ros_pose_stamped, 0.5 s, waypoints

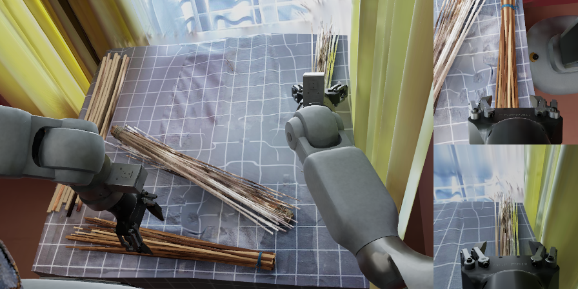R 737 -166 35, 86 -4 -50, -5 -100 0, 78. L 317 152 74, -1 -14 -99, -100 10 0, 72. Camera -11 -189 858, 55 25 -79, 13 -97 -21
right_pose: {position: {x: 0.7375, y: -0.1662, z: 0.0351}, orientation: {x: 0.867, y: -0.024, z: 0.498, w: 0.012}}
right_gripper: {position: 0.0779}
left_pose: {position: {x: 0.3167, y: 0.1516, z: 0.0738}, orientation: {x: 0.669, y: -0.740, z: 0.047, w: 0.051}}
left_gripper: {position: 0.0716}

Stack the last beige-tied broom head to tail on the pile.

right_pose: {position: {x: 0.7434, y: -0.1657, z: 0.0120}, orientation: {x: 0.870, y: -0.020, z: 0.492, w: 0.012}}
right_gripper: {position: 0.0364}
left_pose: {position: {x: 0.3166, y: 0.1517, z: 0.0738}, orientation: {x: 0.670, y: -0.739, z: 0.047, w: 0.050}}
left_gripper: {position: 0.0719}
